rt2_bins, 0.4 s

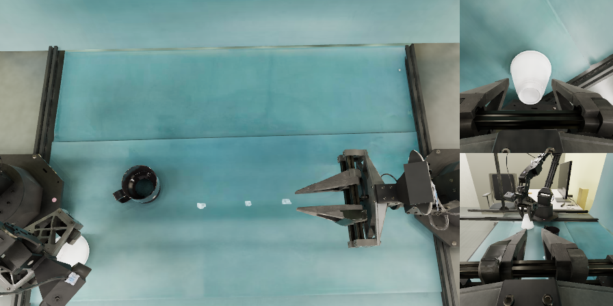R -42 -105 225, -3 100 5, 100 3 1, 23. L -107 342 60, 0 -1 -100, -76 65 0, 66. Camera -163 6 855, 30 1 -95, -1 -100 -1

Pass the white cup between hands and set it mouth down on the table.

0 128 128 128 128 128 128 165 128 129 180 128 128 128 0
